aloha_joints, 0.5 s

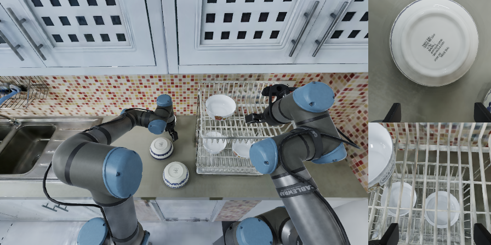R joints -72 -54 -111 -78 84 14, 374 -355 427, 49 2 -87, 3 -100 -1, 88. L joints -102 -109 -103 -57 89 -136, 533 49 98, 1 1 -100, 83 56 1, 87. Camera -80 -60 983, 63 2 -78, 1 -100 -2
[-1.783, -1.902, -1.796, -1.000, 1.549, -2.377, 1.00, -1.255, -0.944, -1.929, -1.364, 1.463, 0.249, 1.00]

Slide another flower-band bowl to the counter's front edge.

[-1.781, -1.971, -1.837, -0.894, 1.542, -2.394, 1.00, -1.255, -0.944, -1.929, -1.364, 1.463, 0.249, 1.00]
